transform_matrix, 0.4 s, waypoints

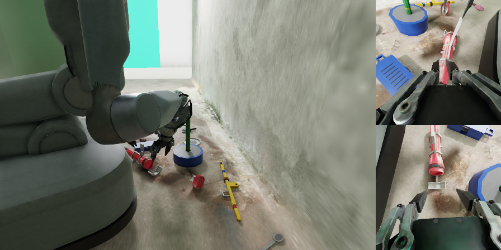R 201 -8 94, -9 37 -92, 96 27 1, 73. L 148 193 83, 28 -69 -67, -87 -48 13, 16. Camera -104 -749 558, 49 79 -36, 85 -52 0
right matrix: -0.259 0.961 -0.094 0.201 0.888 0.275 0.370 -0.008 0.381 0.012 -0.924 0.094; gripper: 0.073
left matrix: 0.414 -0.865 0.282 0.148 -0.541 -0.483 -0.689 0.193 0.732 0.133 -0.668 0.083; gripper: 0.016

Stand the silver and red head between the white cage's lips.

right matrix: -0.241 0.965 -0.109 0.284 0.880 0.264 0.394 -0.154 0.409 -0.001 -0.913 0.082; gripper: 0.074
left matrix: 0.747 -0.553 0.370 0.195 -0.288 -0.770 -0.569 0.205 0.600 0.318 -0.734 0.084
